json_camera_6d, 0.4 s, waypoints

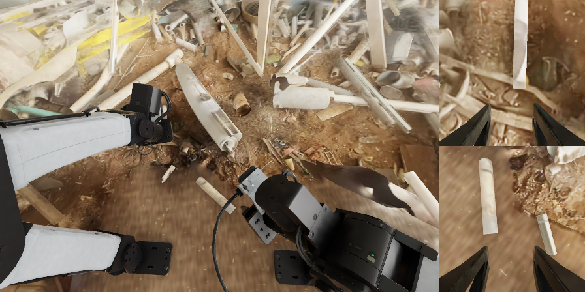R 78 138 433, -36 4 93, 73 -61 31, 47. L -196 -40 594, -10 0 99, 98 -16 10, 44. Camera 544, -1 -46 -89
{"right": {"position": [0.078, 0.138, 0.433], "rotation": [-0.581, -0.792, -0.188, 0.731, -0.610, 0.306], "gripper": 0.047}, "left": {"position": [-0.196, -0.040, 0.594], "rotation": [-0.164, -0.986, -0.021, 0.981, -0.165, 0.099], "gripper": 0.044}}

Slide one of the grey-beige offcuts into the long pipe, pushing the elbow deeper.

{"right": {"position": [0.050, 0.153, 0.449], "rotation": [-0.598, -0.762, -0.250, 0.690, -0.648, 0.324], "gripper": 0.047}, "left": {"position": [-0.190, -0.055, 0.594], "rotation": [-0.138, -0.989, -0.046, 0.989, -0.140, 0.054], "gripper": 0.043}}
